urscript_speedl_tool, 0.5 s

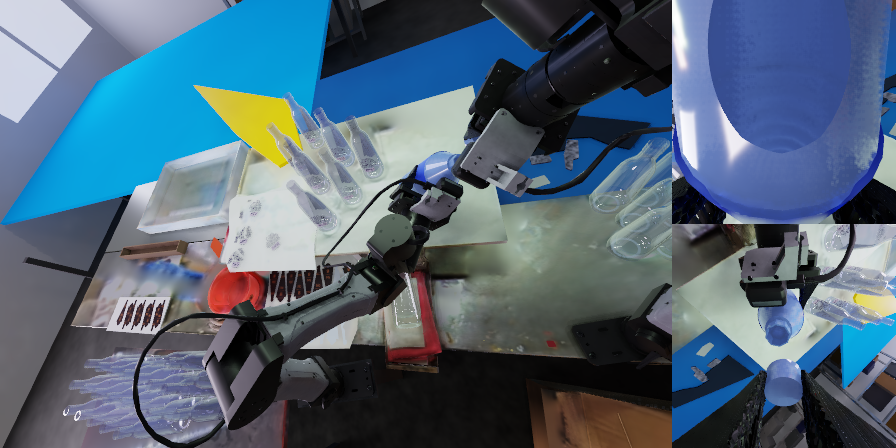R 76 332 278, -39 83 40, -72 -55 43, 30. L 1 476 328, 41 6 91, 74 56 -37, 67. Camera 702, -35 82 46, 92 39 0

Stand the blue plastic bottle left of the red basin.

speedl(in_tool([0.038, -0.014, 0.053, 0.01, 0.00, 0.00]), a=5) # right
rq_move(192) # right
speedl(in_tool([-0.001, 0.000, 0.000, 0.00, 0.00, 0.00]), a=5) # left
rq_move(182) # left
